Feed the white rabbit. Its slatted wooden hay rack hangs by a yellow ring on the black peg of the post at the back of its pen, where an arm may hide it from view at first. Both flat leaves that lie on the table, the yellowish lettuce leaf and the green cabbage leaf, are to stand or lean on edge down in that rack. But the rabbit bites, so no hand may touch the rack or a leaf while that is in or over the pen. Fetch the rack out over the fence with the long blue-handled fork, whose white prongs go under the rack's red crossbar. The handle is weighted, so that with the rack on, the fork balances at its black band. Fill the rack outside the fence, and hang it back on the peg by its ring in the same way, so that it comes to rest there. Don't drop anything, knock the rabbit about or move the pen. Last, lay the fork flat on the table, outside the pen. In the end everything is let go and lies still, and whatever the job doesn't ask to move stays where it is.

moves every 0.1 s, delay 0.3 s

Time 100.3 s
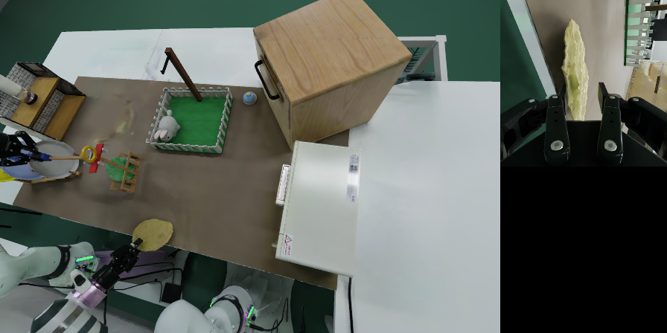C568 R360690248542550576524413544031e414571178 L272643322498600500492500400022e234568209

R500501500500500500493
R500501500500500500493
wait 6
R500491500
R500481500
R496467502501502504493
R490457502501504509493
R482450505501507515493
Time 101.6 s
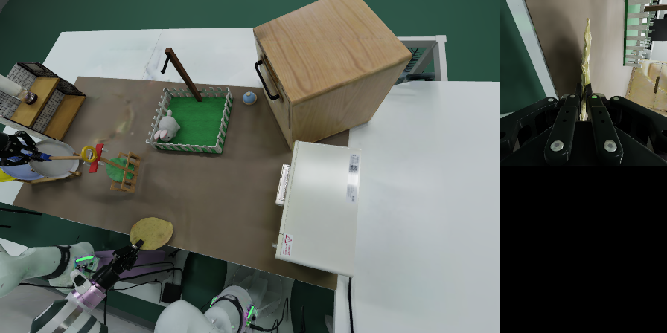C568 R360689248542549576524413543008e415571179 L272643322498600500492500400022e234568209

R477447507502509520493
R472448510503510522493
R468451512503510523493
R466458514505511523493
R466464516506511523493
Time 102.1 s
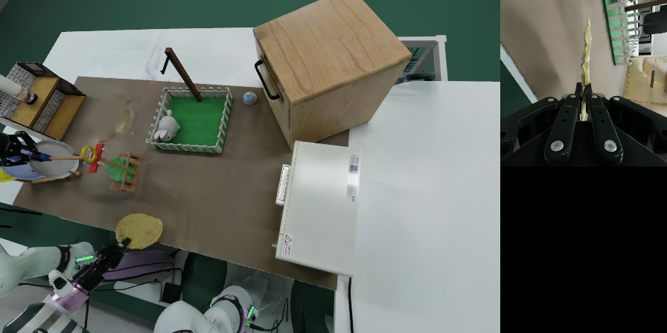C568 R355674250540550577538415536008e423568190 L272643322498600500492500400022e234568209

R464468518507511522493
R460471519508511521493
R468479516506508515493
R466480517506509515493
R463480516506509517493
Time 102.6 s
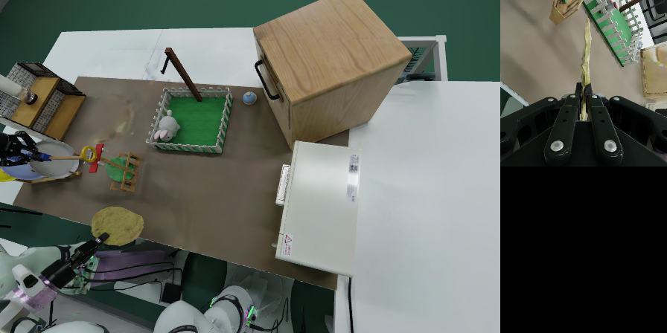C568 R344661254534557575566429525008e427567196 L272643322498600500492500400022e234568209

R468484514505508513493
R468483514506508513493e474506465
R469485513506508512493
R470485513506507512493
R474486511505506510493
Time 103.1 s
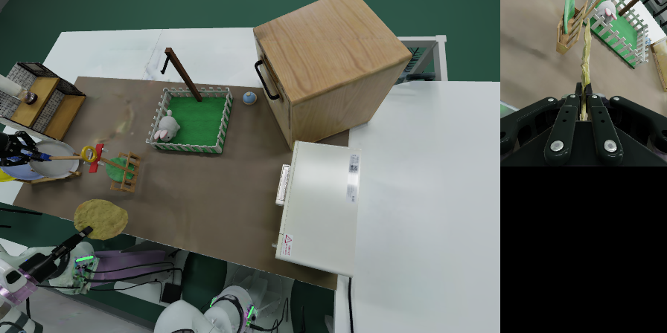C568 R333655259529560575581443514008e423568191 L272643322498600500492500400022e234568209

R477488510504505508493
R479490510503504507493
R481491510503503506493
R483492509502503506493
R484493508502503505493
